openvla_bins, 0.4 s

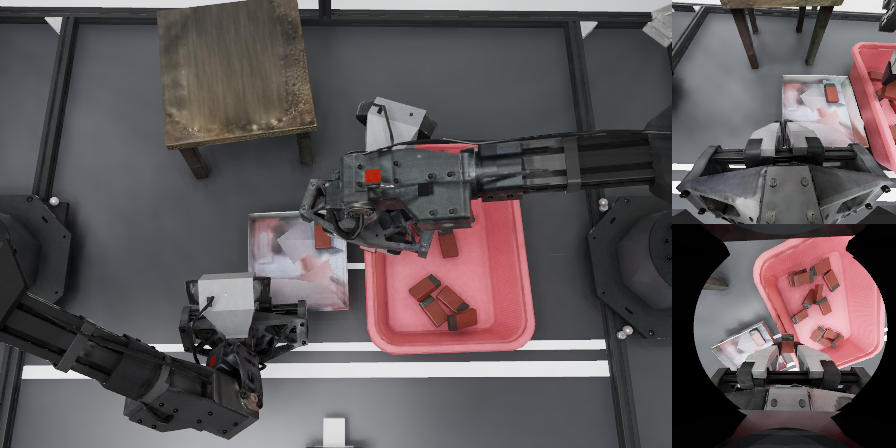R 46 11 713, 12 23 96, 94 29 -19, 22. L -115 80 750, -4 -53 85, 100 -5 2, 2. Camera 795, 1 -29 -96

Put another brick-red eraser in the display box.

94 125 130 116 113 106 48 128 128 128 128 128 128 0
